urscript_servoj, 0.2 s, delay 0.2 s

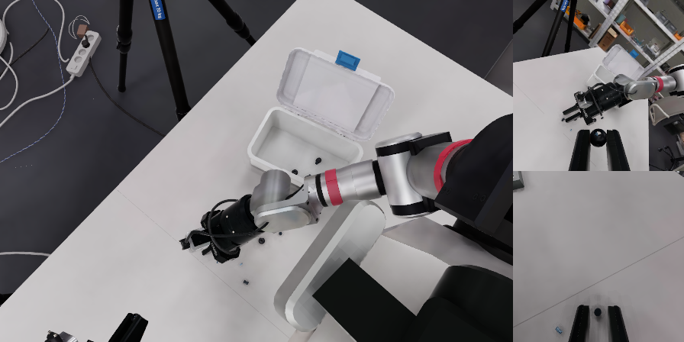R joints -30 -21 45 -71 129 -24 49, 312 10 29, 33 62 -71, 88 -48 0, 16. L joints -9 74 -30 -102 -18 -44 -7, 276 184 272, 26 -92 -30, -69 -40 61, 14. Camera 151 19 940, 19 -24 -95, -78 -62 0
servoj([-0.5154, -0.3642, 0.7919, -1.2391, 2.2428, -0.4196, 0.8525]) # right
rq_move(208) # right
servoj([-0.1580, 1.2888, -0.5224, -1.7883, -0.3098, -0.7601, -0.1266]) # left
rq_move(214) # left

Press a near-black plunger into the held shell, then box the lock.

servoj([-0.5368, -0.3477, 0.8070, -1.1959, 2.2072, -0.3970, 0.8262]) # right
rq_move(204) # right
rq_move(255) # left
